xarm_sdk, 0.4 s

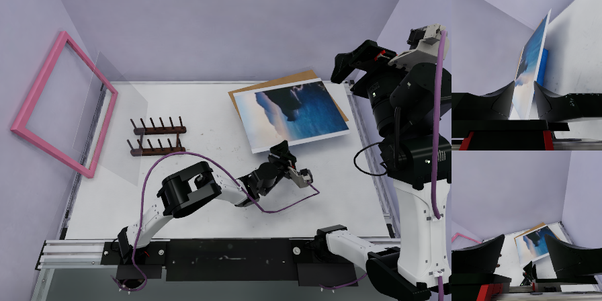R 291 -278 541, 100 -5 2, -4 -95 -30, 93. L 326 -208 127, 71 -70 -1, -31 -30 -90, 43. Camera -161 11 946, 51 0 -86, -1 -100 0
right.set_servo_cartesian([291.2, -277.6, 541.4, -86.2, -72.2, -96.6])
right.set_gripper_position(850)
left.set_servo_cartesian([326.4, -208.2, 127.1, -90.6, -25.6, -134.1])
left.set_gripper_position(397)

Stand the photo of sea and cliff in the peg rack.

right.set_servo_cartesian([291.2, -277.7, 541.6, -86.1, -72.2, -96.7])
left.set_servo_cartesian([339.4, -239.7, 84.1, -89.4, -3.4, -133.7])
left.set_gripper_position(400)
